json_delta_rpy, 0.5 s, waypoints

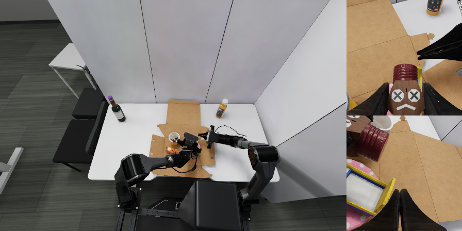R 359 -106 115, 39 80 -46, 88 -17 45, 0. L 305 -46 148, 72 -31 -62, -41 -91 -1, 35. Camera -83 47 1022, 55 3 -84, 3 -100 -1

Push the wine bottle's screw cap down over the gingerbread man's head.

{"right": {"position": {"x": -0.5, "y": -1.1, "z": -0.7}, "rotation": {"roll": 0.2, "pitch": 0.1, "yaw": -0.2}, "grip": 0.01}, "left": {"position": {"x": 0.4, "y": -6.1, "z": -0.9}, "rotation": {"roll": 0.3, "pitch": 0.4, "yaw": 0.1}, "grip": 0.33}}
